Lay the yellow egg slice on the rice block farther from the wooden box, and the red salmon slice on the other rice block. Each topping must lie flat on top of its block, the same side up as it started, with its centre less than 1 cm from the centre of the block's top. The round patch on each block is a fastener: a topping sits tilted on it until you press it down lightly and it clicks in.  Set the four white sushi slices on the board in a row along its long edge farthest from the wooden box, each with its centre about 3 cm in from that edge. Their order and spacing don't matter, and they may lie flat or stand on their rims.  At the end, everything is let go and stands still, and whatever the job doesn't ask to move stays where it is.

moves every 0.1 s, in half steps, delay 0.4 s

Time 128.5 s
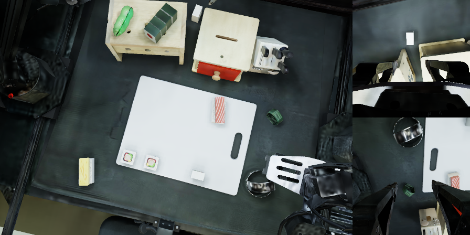C582 R560637242500600503403499524052 L518650347496600495408498539052

L499496504
L499496504
L499500504
L498504502
hold
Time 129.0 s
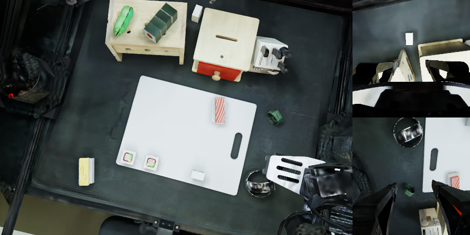C582 R560637242500600503403499524052 L518649348497600495408499539052

L497486496502500498500
L496468491
L494458479503524495500
L495462464501550496500
L501476463501584496500
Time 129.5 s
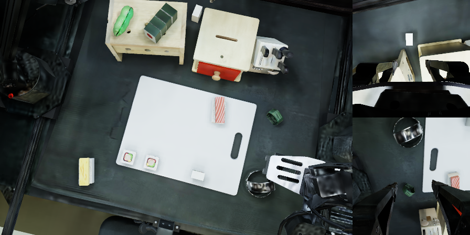C582 R560637242500600503403499524052 L518648348498600496408500538052

L503492465502606498500
L506502468500622500500
L504504471498630502500
L505508476498630502500
